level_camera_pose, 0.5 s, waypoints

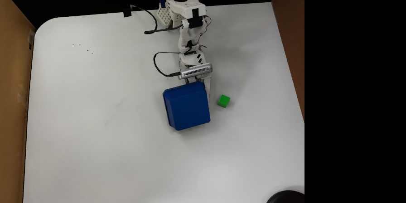R 126 708 265, 24 6 -97, 97 -2 24, 8. Camera 749, -1 94 35, 100 1 0
R531677316524506403597498524008

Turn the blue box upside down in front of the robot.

R530680321524514404597498524023
